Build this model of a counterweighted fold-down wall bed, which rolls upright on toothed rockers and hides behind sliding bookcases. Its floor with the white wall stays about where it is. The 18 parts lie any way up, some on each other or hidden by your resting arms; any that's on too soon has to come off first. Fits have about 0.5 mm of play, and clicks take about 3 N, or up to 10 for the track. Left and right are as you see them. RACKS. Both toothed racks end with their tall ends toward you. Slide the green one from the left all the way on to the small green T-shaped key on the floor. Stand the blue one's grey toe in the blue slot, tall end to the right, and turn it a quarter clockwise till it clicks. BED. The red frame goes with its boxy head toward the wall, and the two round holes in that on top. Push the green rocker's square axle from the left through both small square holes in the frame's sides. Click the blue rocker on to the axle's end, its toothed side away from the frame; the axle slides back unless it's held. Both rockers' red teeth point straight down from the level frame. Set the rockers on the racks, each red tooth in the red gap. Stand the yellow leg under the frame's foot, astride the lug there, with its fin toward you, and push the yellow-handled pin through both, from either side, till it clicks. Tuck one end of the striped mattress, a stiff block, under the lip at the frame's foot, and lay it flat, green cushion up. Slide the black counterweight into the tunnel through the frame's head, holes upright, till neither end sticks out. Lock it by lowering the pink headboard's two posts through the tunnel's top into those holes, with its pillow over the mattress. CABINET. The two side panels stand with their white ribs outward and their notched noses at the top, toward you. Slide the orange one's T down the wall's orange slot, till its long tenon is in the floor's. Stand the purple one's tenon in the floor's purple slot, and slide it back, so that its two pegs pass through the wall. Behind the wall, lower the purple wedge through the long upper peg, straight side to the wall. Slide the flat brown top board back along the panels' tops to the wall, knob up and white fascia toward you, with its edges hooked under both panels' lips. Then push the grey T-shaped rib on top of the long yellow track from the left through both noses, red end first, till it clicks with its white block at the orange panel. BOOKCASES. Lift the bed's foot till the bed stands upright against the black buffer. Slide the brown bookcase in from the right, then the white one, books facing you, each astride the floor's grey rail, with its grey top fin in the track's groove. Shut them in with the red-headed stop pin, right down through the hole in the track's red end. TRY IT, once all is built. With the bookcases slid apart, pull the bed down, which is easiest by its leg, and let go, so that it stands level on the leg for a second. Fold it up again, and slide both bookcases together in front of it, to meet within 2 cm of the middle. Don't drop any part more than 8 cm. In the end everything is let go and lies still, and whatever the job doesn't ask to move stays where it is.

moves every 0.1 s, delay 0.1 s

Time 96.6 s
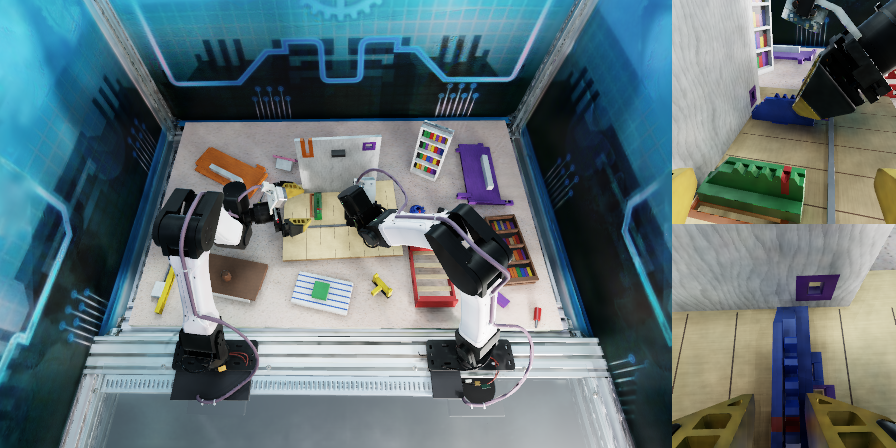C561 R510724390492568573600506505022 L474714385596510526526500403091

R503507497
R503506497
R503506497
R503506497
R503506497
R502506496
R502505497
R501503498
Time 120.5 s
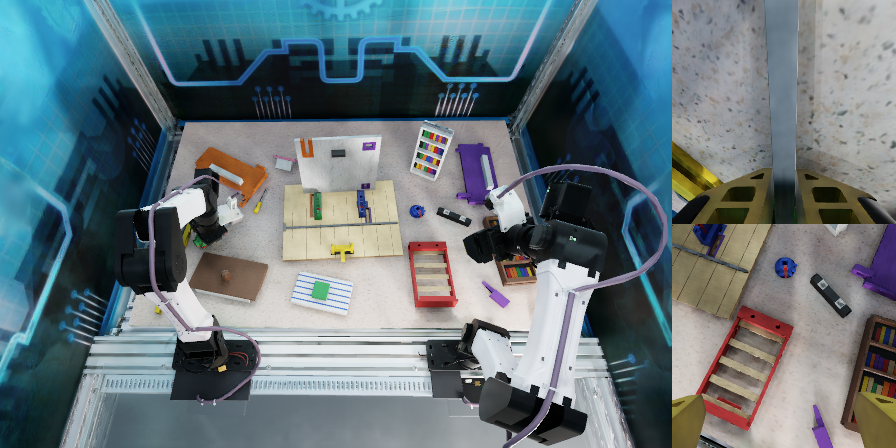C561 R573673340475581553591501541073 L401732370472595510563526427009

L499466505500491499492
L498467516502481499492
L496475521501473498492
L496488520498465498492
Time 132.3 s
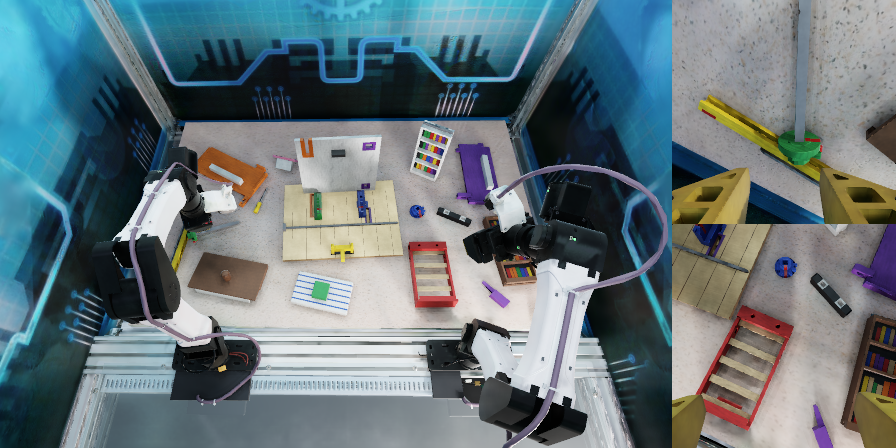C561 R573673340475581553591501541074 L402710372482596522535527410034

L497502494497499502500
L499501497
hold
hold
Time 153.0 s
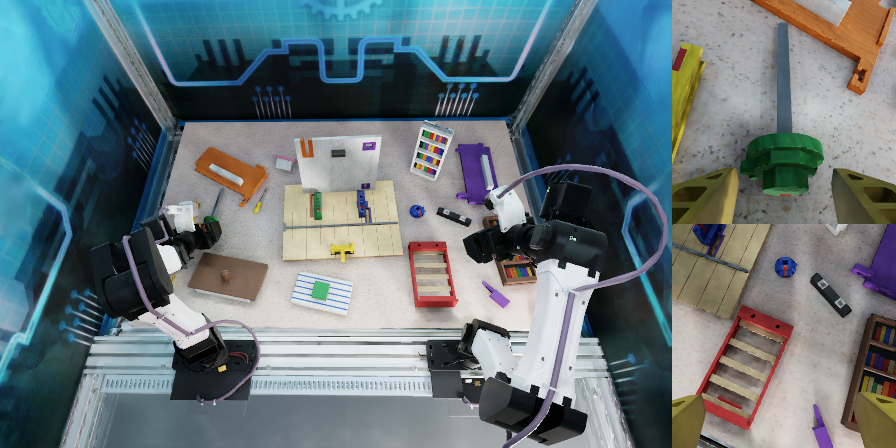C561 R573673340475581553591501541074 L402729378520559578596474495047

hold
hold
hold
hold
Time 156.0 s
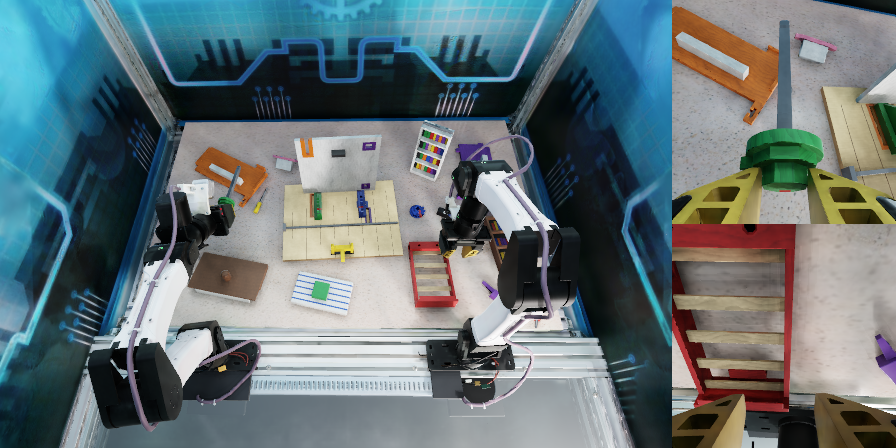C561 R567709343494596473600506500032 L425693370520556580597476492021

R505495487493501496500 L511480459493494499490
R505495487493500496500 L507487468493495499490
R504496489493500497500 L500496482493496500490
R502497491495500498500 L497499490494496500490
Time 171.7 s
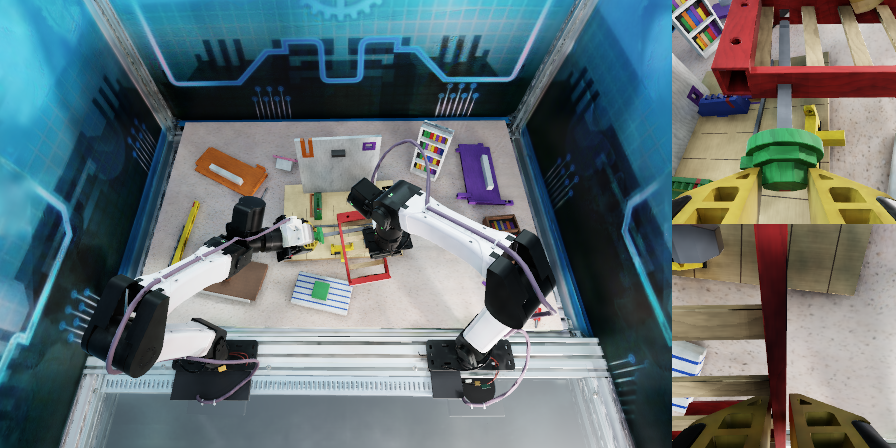C561 R523706343501600504599499516006 L482703356583547530517530406021

L503498504
L501498503
L500499503
L500499503
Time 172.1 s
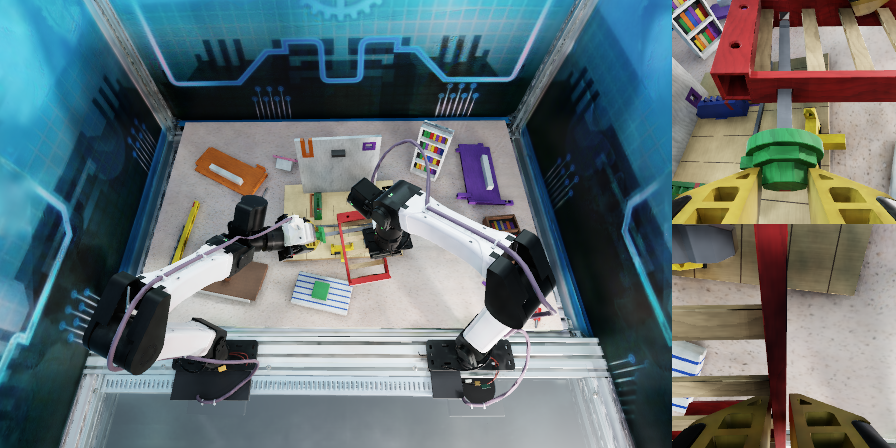C561 R523706343501600504599499516006 L482703356583547530517529406021

L500499502
L500499502
L500499502
L500499502
L500499501
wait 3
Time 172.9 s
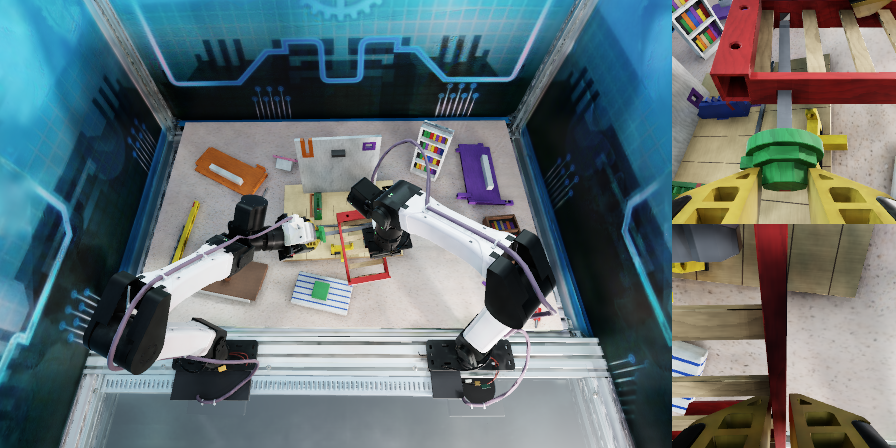C561 R523706344500600504599499516006 L482703356583547530517529406021

L502499501
L504498502502500500490
L504499502
L503499501
L502499501
L502499501
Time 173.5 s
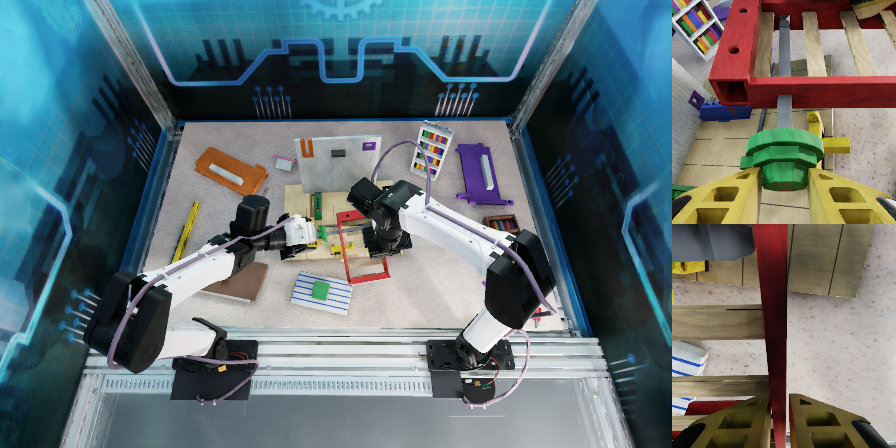C561 R523706344500600504599499516006 L483703357583547531517531406021

L502499501500501500490
L502499501
L502499501
L502498501500500500490
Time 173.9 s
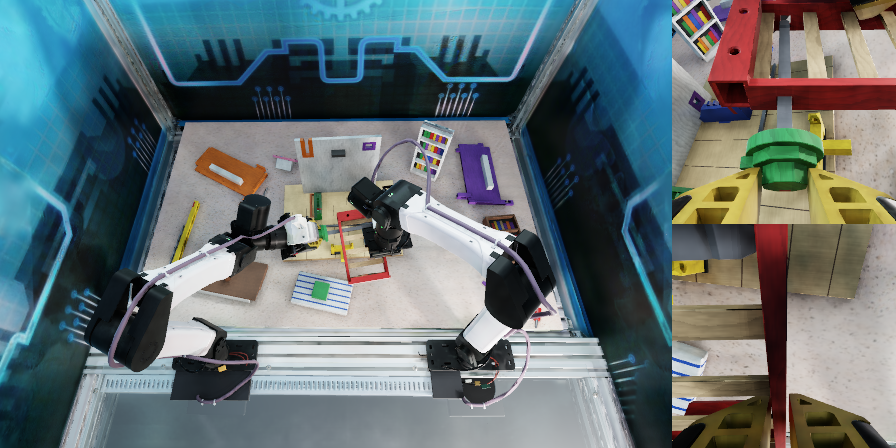C561 R523706344500600505599499516006 L484702357583547531517531406021

L502499500
L503499500500499499490
L504500500500500499490
L505500500500501499490
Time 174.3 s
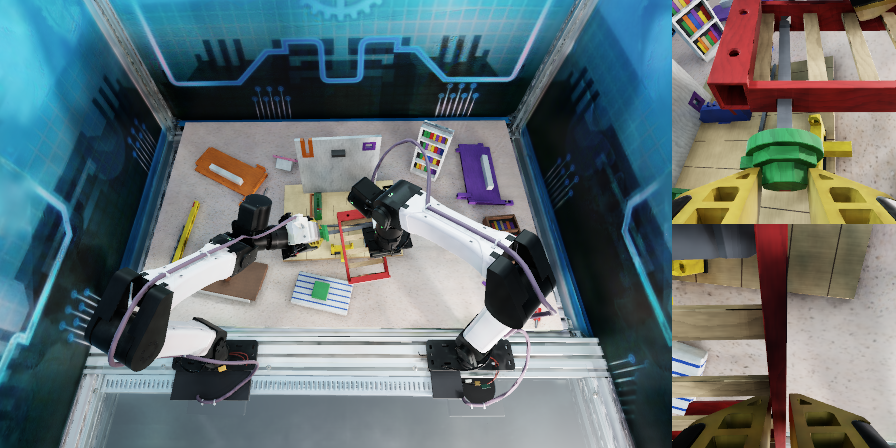C561 R523706344500600505599499516006 L485702357583547531518531406021

L505500501
L505500501
L504500500
R499500498 L503499499
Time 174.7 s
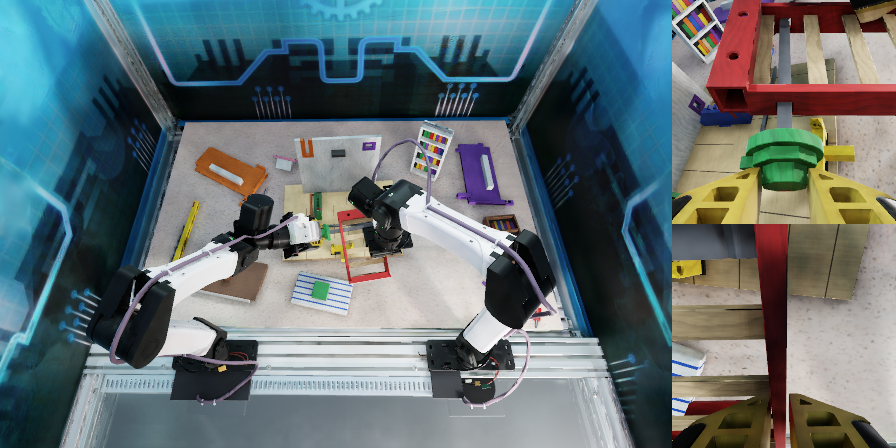C561 R523706344501600505599499515006 L485703357583546531518531407021

R498500498 L503499499
R498500498 L503499499
R498500498 L503499499
R498500499 L502499499
R498500499 L502499499
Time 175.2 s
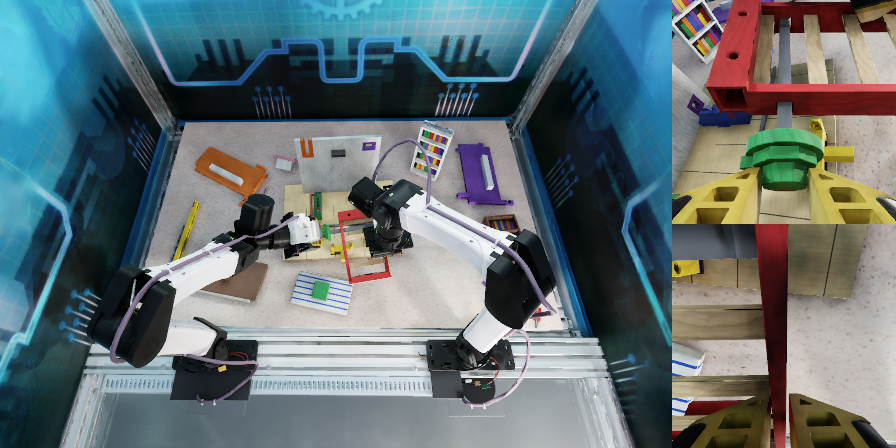C561 R524706344501600505599498515006 L486703357583547531517531406021

R498500499
R498500499
R497500500
R497500500
R497500500
R497500500
R497500500
R497500500
R497500500
R498500500 L499498500501501502490
R498500500 L498498500501502504490
L499497501501502504490
L500497501501501504490
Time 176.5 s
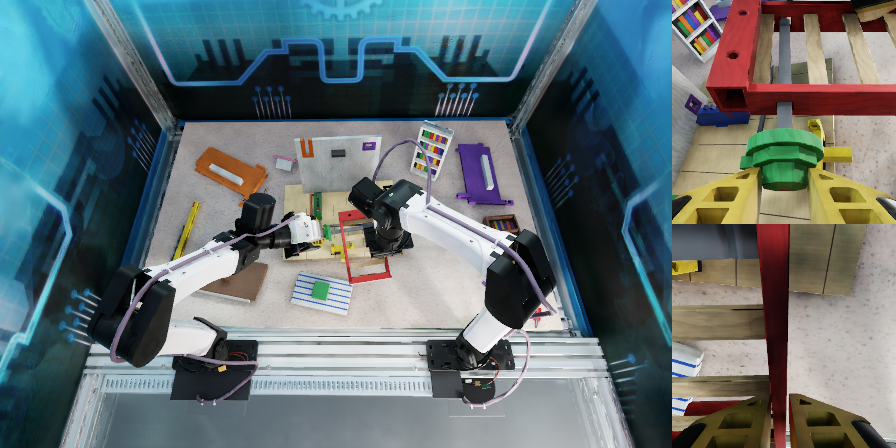C561 R524706344501600504599498515006 L486702357582548530517530406021

L501498500
L502498499502499501490
L501498499502500500490
L500498500
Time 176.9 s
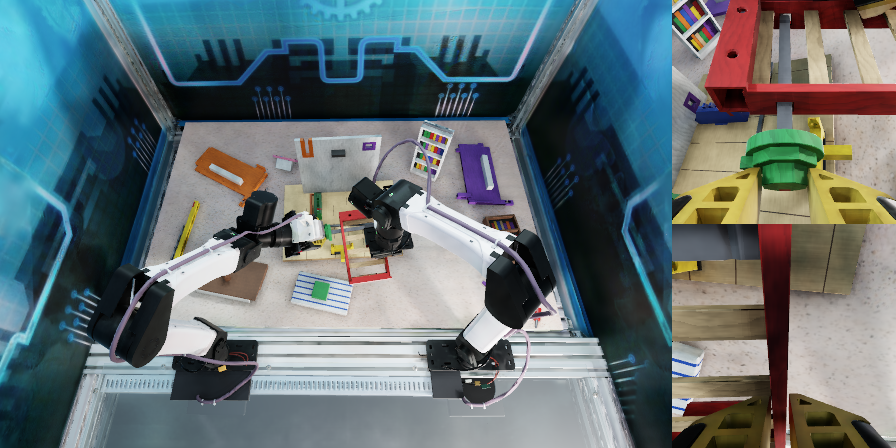C561 R524706344501600504599498514006 L486702357581551530516530406022

L499497501
L499497501
L499497501
L499497501
L499497501
L499497501
L499497501
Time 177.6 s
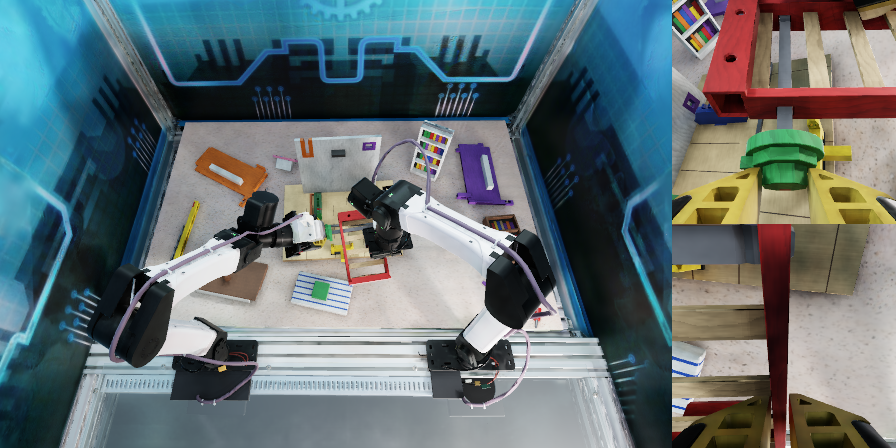C561 R523706344501600504599499515006 L487702357581551530516530406021

L499498500
L499498500
L499498500
R502500500 L499498500
R502500500 L499498500
hold
L500498499
L500498499
L503499500
L505499502501499500490
L508500503500498500490
L510501504500497500490
L509501504
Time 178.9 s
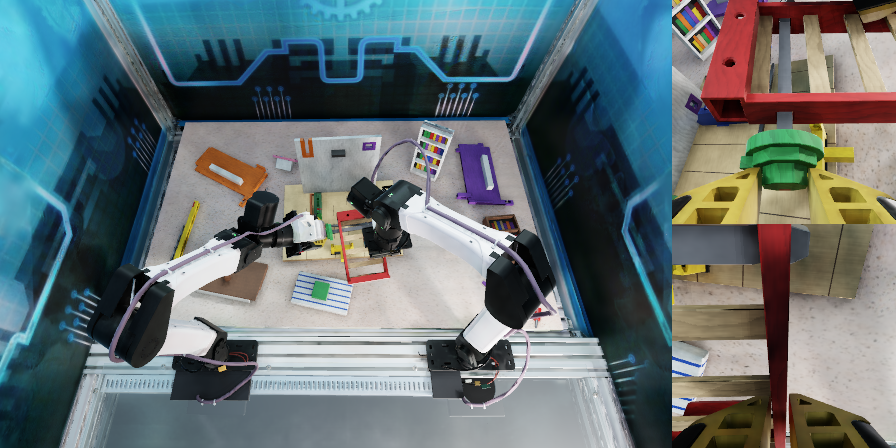C561 R523706344500600505599499516006 L487702358581550531516531406022

L510501504
L511501503
R502501499 L512501503
R502501499 L512500502499501499490
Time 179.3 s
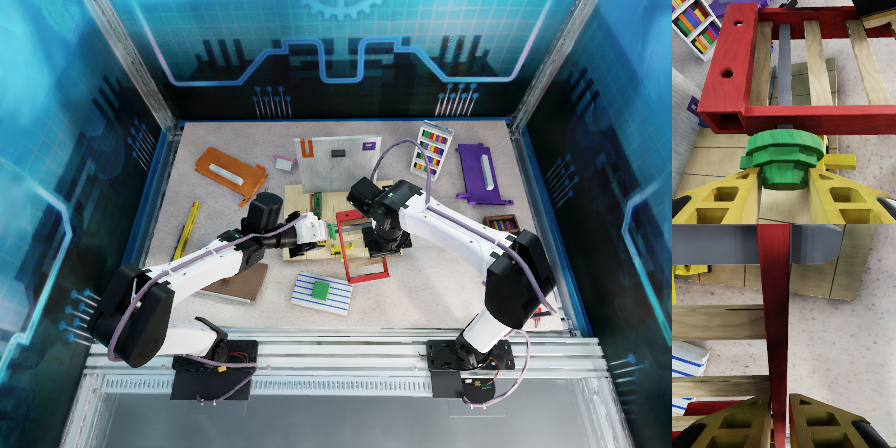C561 R522706344500600505598499518006 L489702358580550532517532407022

R502501499 L512498501499503498490
R502501499 L511498501499503498490
R502501499 L510498501499503498490
R502501499 L510498501499502498490
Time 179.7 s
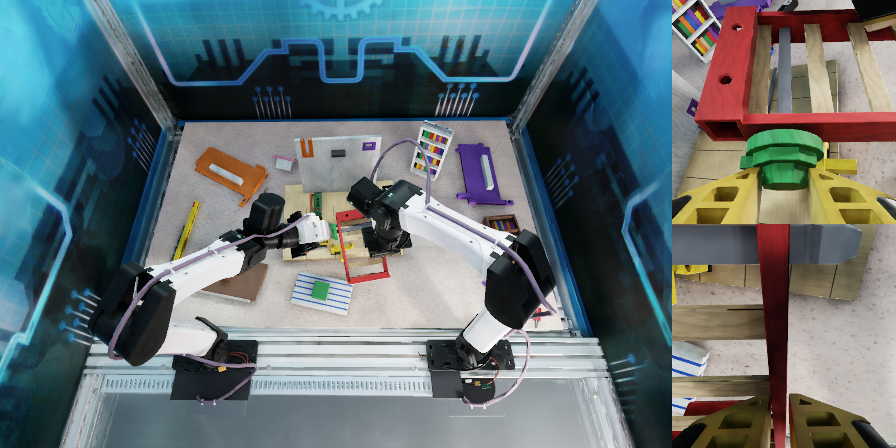C561 R522706344500600505598500518006 L490702358580550533518533407022

R502501499 L510498500499502498490
R502501499 L509497500499502498490
R502501499 L509498500499502498490
L508497500
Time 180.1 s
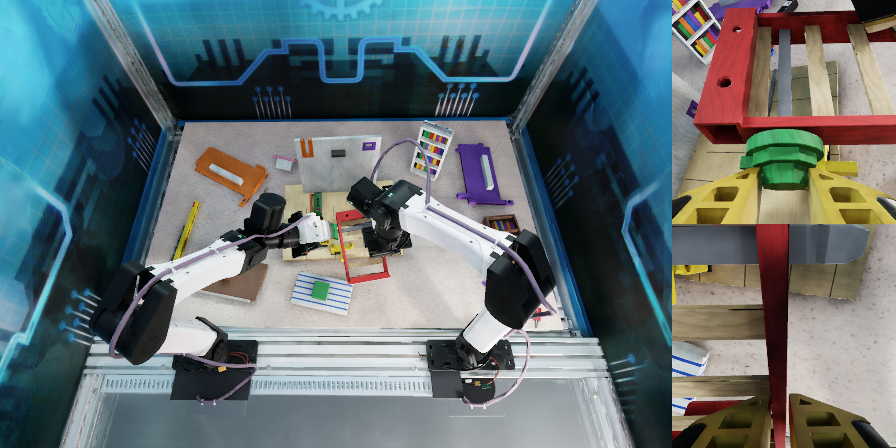C561 R522706344500600505599500517006 L490702358580550532517533407022

L506497500
L504497499
L503497499
L502497499
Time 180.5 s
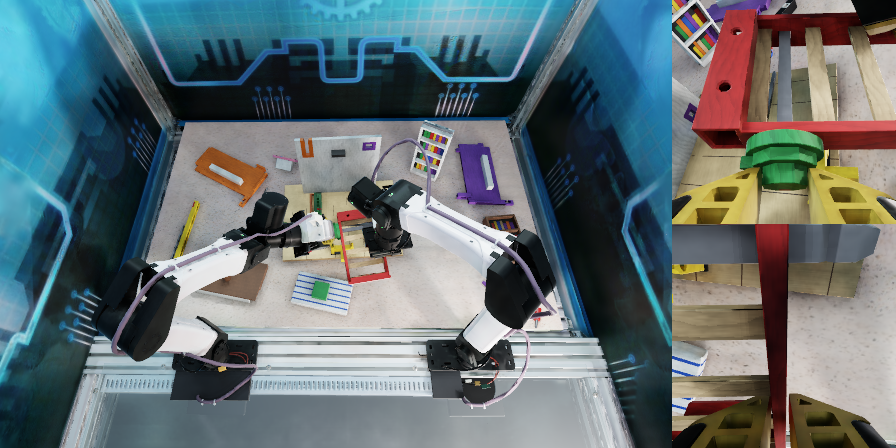C561 R523706344500600504599499516006 L491702358581550532517532407022

L502497499
L502497499
L502497499
L502497500
L502497499
L502497499
L501498499
L501498500
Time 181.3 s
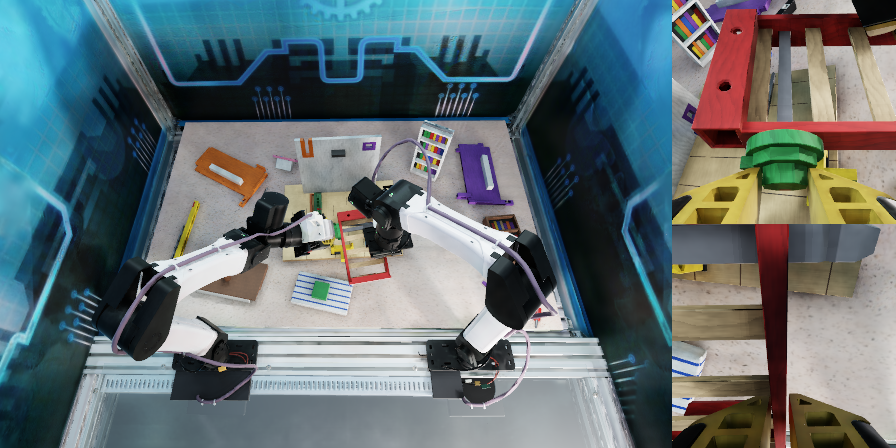C561 R523706344500600504599499516006 L492702358581550531517531406022

L501498500
L501498500
L501498500
L501498500
L501498500
L501498500
R500501500500500500514 L501498500
R500501500500500500514 L501498500
R499500500500500500511
R498499502 L496505500
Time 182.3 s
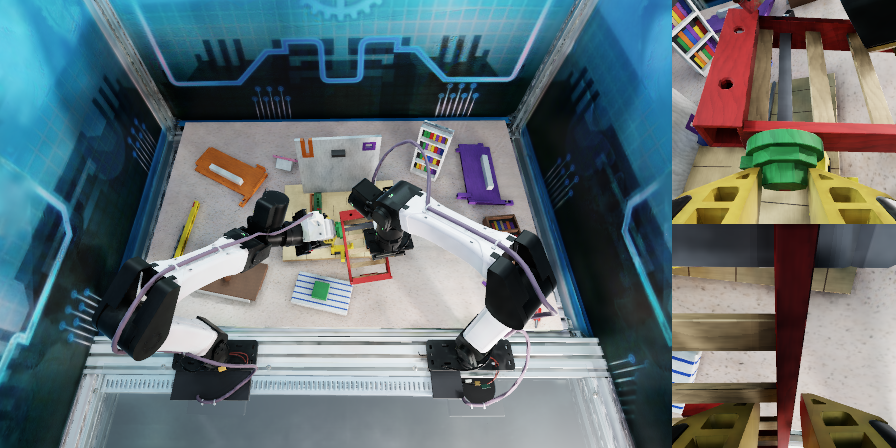C561 R524706343502600504599498516018 L493700358583548530516533407021

R498499502 L496505500
R498499502 L496505500
R498499502 L497505500
R498499502 L497504500
R498499502 L497505500
R498499502 L497504500
R498499502 L497504500
R498499502 L497504500
R498499502 L497504500
R498499502 L497504500
R499499502 L497504500
R499499502 L497504500
R499499502 L497504500
R499499502 L497504499
L498504499
R502499501 L498504499
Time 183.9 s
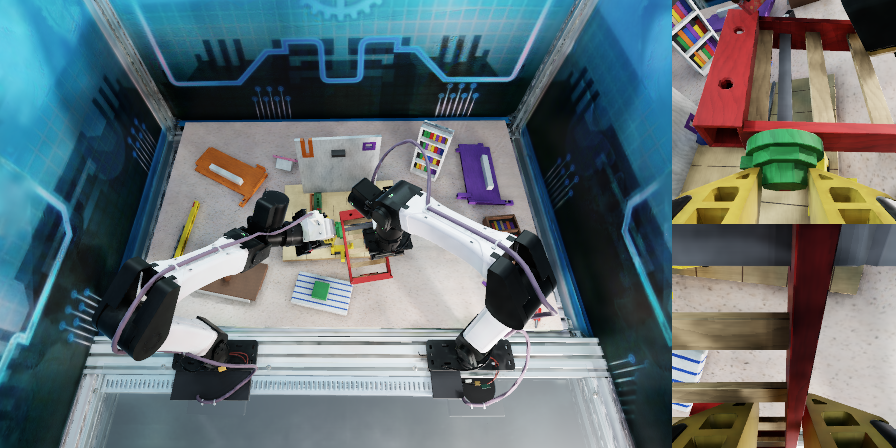C561 R523706343500600503599500516018 L493700358583548530516532407021

R502499501 L498504499
R503493500 L497504500
R504486498500500498500 L497504499
R505478497 L498504499
R506473496 L498504498
R507469494 L499504498
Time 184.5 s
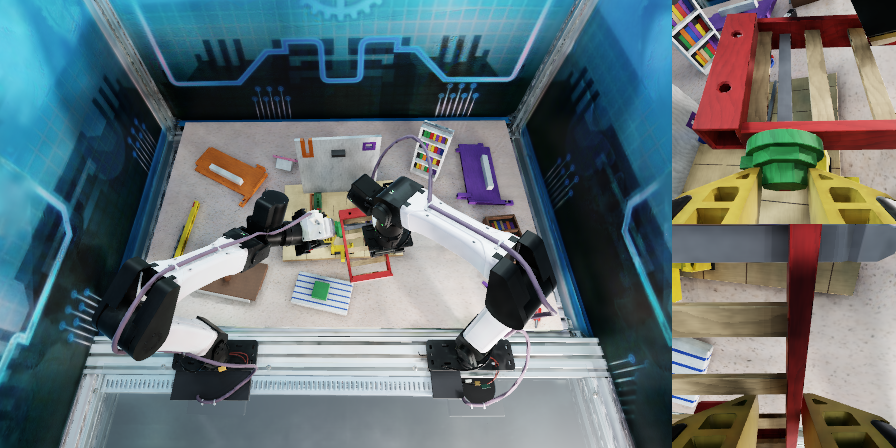C561 R522702344499600504599500516019 L493700358582547531517532407021

R508467493499501497500 L499504498
R519461506502508497514 L499503498
R536460515504515495514 L500502499
R551475529504531492507
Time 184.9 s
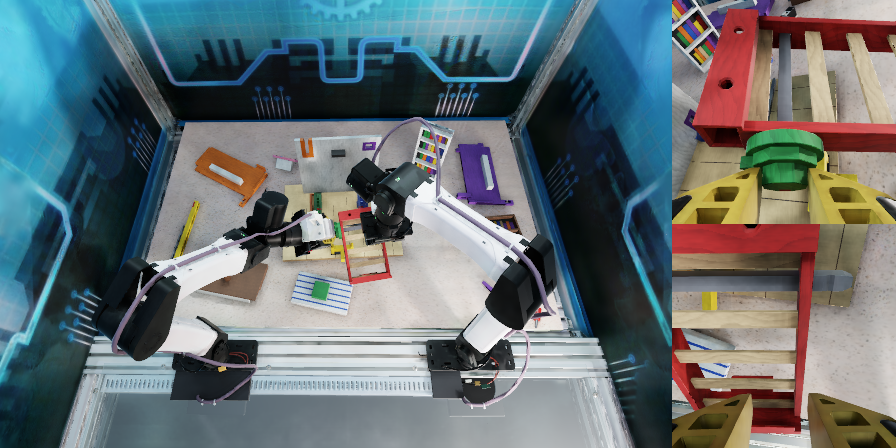C561 R520690348494599510599504515029 L492701358582548531517531407021

R563491541503545489500
R563511543502553486500
R559524542500556485500
R547534543502557488500
